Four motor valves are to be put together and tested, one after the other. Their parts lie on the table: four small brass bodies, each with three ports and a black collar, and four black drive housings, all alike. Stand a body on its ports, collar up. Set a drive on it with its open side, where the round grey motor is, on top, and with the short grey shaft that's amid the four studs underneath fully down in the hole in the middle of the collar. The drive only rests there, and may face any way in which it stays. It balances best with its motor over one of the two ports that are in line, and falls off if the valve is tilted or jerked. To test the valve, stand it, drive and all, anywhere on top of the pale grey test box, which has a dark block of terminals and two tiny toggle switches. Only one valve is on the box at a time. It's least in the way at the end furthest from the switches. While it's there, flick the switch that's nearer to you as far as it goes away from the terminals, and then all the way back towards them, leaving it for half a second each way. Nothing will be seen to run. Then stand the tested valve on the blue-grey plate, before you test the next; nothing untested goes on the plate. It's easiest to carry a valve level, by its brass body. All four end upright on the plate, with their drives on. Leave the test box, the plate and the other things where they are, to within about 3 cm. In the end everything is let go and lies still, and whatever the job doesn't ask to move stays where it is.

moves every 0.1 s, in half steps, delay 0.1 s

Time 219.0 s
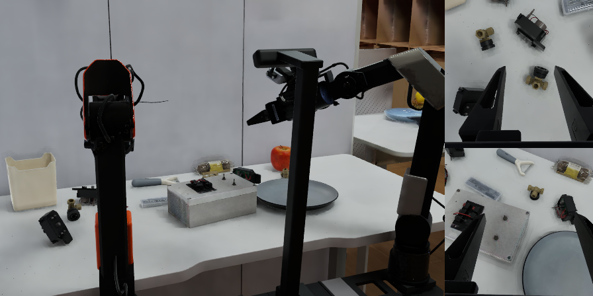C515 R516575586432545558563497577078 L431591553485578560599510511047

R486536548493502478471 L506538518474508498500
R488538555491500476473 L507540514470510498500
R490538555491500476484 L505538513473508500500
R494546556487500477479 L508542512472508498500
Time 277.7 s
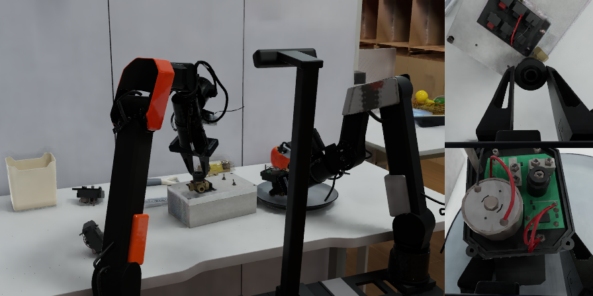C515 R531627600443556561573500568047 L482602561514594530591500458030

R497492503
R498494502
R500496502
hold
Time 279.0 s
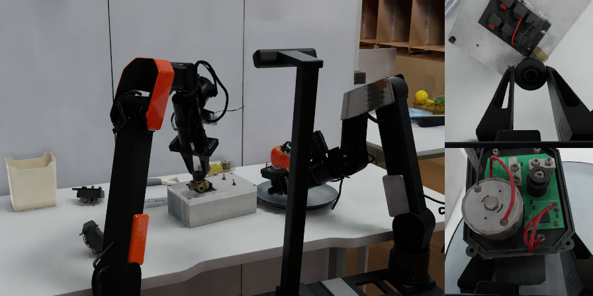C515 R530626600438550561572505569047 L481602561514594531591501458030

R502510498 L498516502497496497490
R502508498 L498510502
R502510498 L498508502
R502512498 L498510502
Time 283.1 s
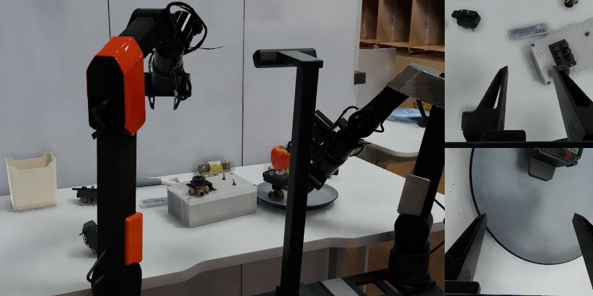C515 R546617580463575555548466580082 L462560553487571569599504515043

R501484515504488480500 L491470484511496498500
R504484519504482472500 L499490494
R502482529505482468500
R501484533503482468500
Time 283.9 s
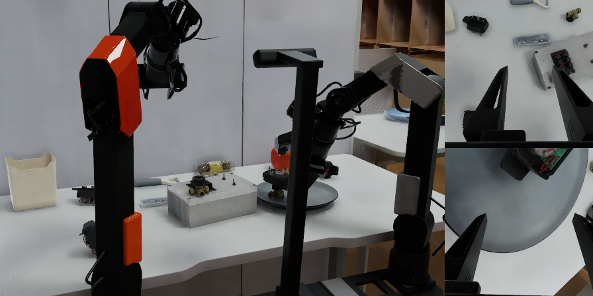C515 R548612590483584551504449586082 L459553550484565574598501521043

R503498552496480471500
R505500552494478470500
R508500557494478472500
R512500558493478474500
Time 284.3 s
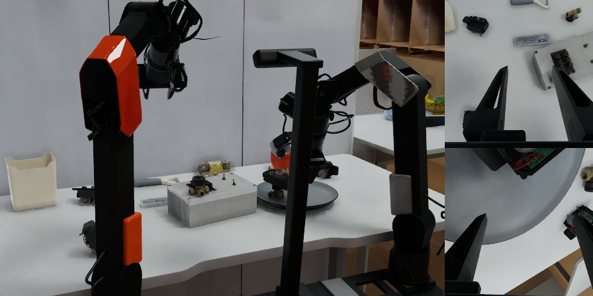C515 R550613599495588547478453586082 L459553550484565574598501521043

R516502561493478474500
R517504561491476474500
R522504568494478472500
R525504573496478472500
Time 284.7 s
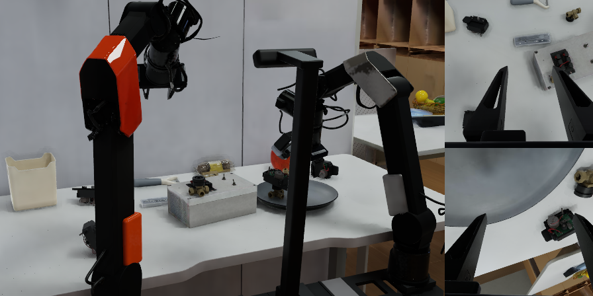C515 R554614610504591542454465581082 L459553550484565574598501521043

R516500549498488483500
R514498550501494486500
R516496561502488480500
R518498569505490478500
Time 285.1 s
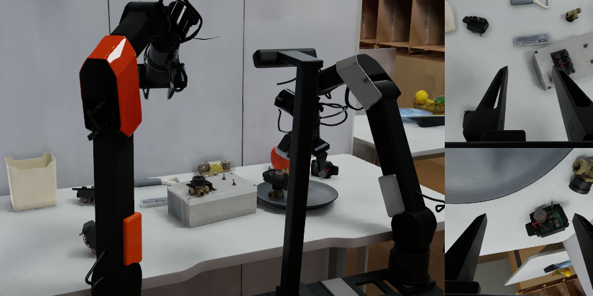C515 R557614621513590541440474576082 L459553550484565574598501521043

R522506568498488479500
R521506564496486481500
R522506560496490483500
R512504539498494489500
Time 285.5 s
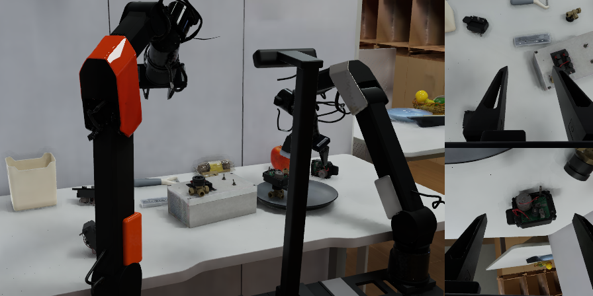C515 R562615633523588541430485570082 L459553550484565574598501521043

R512504531497494493500
R513504527495492493500
R515506526495496493500
R512508521495496493500
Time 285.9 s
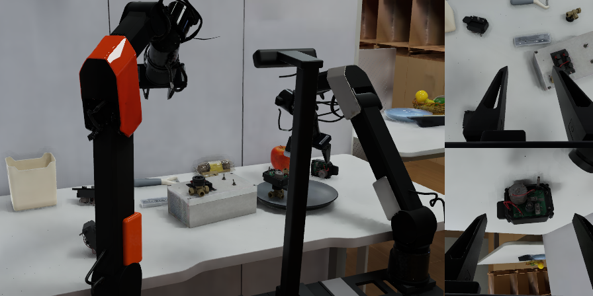C515 R565616639526588540426492567082 L459553550484565574598501521043

R508504518497496493500
R507502516499496496500
R507502516499496496500
R509502514499496496500
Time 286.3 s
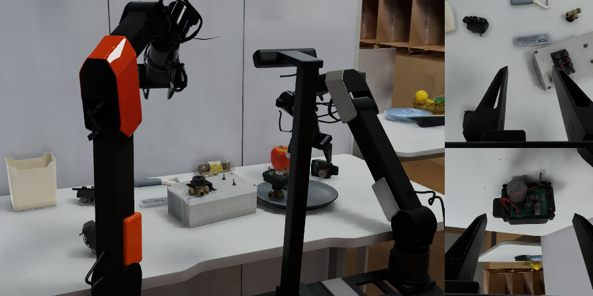C515 R566617642528588539424496565082 L459553550484565574598501521043

R509502516499498496500
R504502509
R501500506
hold
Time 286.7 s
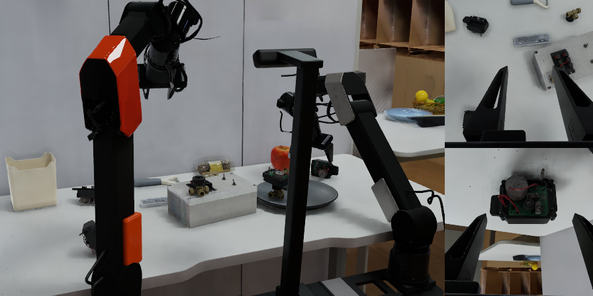C515 R568618644530588538423499564082 L459553550484565574598501521043

hold
hold
hold
R507512508500498502500
R512526513
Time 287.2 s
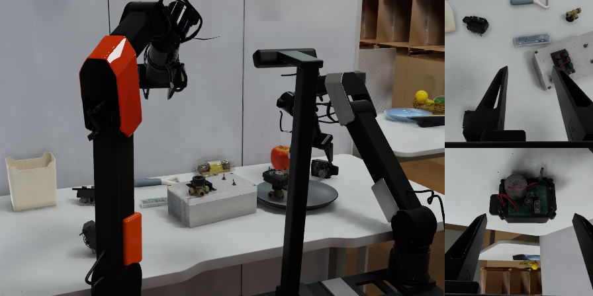C515 R568618644530587538423499564082 L459553550484565574598501521043

R515530514
R510526510498498502500
R505516505
R505514505
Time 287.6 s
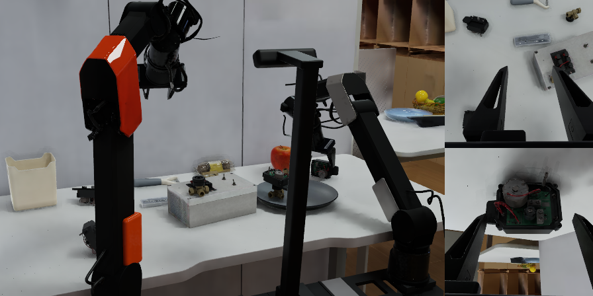C515 R570622647529588538422499562082 L459553550484565574598501521043

R505514505
R505516505
R505516505
R503516505
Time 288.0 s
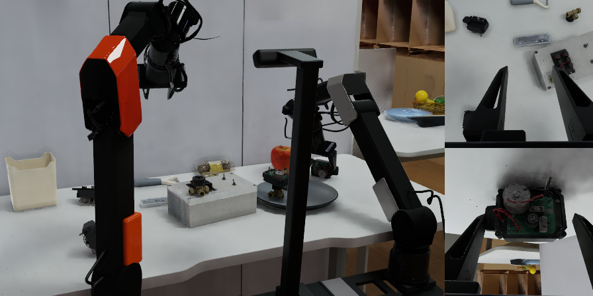C515 R571625648529588538422499562082 L459553550484565574598501521043

R503514505
R502510502500500502490
R500504502500500502490
R500502500500500500493
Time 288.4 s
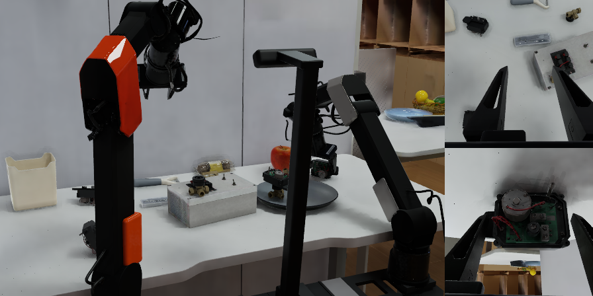C515 R572627649529588538422499562079 L459553550484565574598501521043

hold
hold
hold
hold
R498500500500500500479
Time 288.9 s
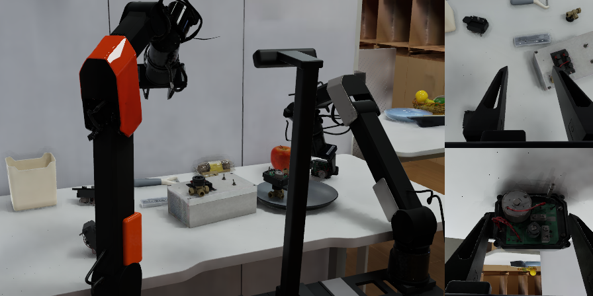C515 R572627649529588538422499562073 L459553550484565574598501521043

R498500500500500500479
R500500500500500500488
R500500500500500500488
R500500500500500500488
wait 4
R490476500501500504490
R478452499502502509490
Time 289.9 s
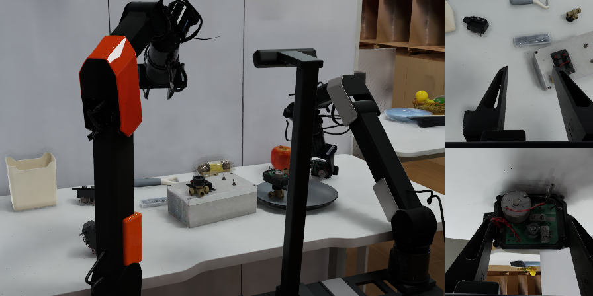C515 R572627649529588537422499562065 L459553550484565574598501521043

R455444499507502516490
R433446496511502523490
R426456490511502525490
R452468494509500516490
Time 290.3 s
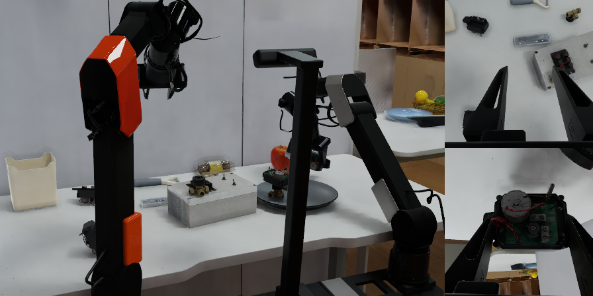C515 R563620647520590539424489564065 L459553550484565574598501521043

R453470492507500516490
R442472485506504522490
R426470484508502528490
R448478487506498518490
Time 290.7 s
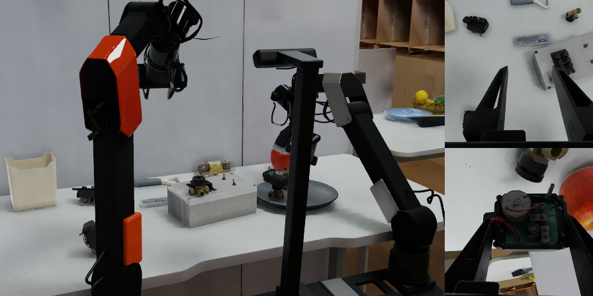C515 R555616646511591541427479566065 L459553550484565574598501521043

R454476488504500517490
R445476482503504523490
R431472479504502528490
R424466473504500529490
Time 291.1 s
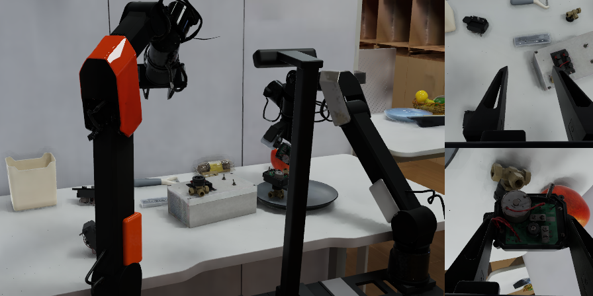C515 R542613642497591542433467567065 L459553550484565574598501521043

R428466472502502529490
R432466475500502529490
R430464473500502529490
R431462471500502529490
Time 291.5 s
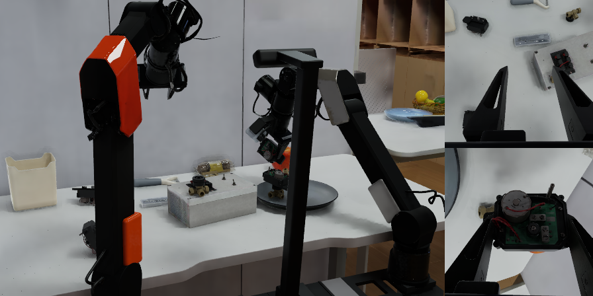C515 R530610637483589541441457568065 L459553550484565574598501521043

R435464470498500528490
R435462468498500528490
R436460466496502530490
R436462464494500527490
